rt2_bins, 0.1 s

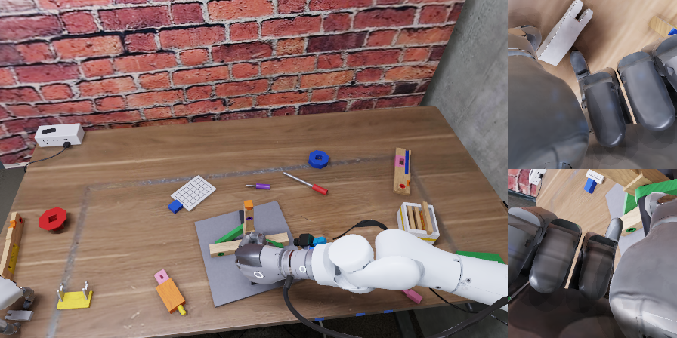R 437 6 129, 90 2 -44, 3 -100 1, 30, tips -58 -146 230, -54 -182 230, -26 -147 132, -5 -150 127, 11 -158 120. L 396 572 14, 4 25 -97, 98 -20 -1, 34, tips -74 147 217, -73 190 217, -34 149 119, -14 153 120, 4 157 115. Camera 41 66 873, 64 -10 -76, -15 -99 0

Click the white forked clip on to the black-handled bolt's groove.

0 128 128 128 128 128 128 167 128 128 128 128 128 128 128 128 128 128 128 128 128 128 128 129 128 127 128 127 128 184 128 128 128 128 128 128 128 128 128 128 128 128 128 128 128
